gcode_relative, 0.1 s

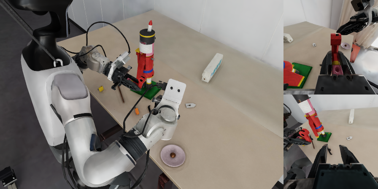R 265 -190 148, 59 69 -42, 67 -71 -24, 32. L 234 -83 139, 48 -83 -28, -85 -52 8, 15. Camera -66 -547 624, 40 61 -69, 83 -56 0

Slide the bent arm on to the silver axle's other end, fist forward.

T1 G91 G1 X0.0 Y0.0 Z0.0 A0.0 B0.0 C0.0 S32.4
T2 G91 G1 X-3.4 Y7.2 Z-0.3 A-2.3 B2.3 C-2.2 S0.0
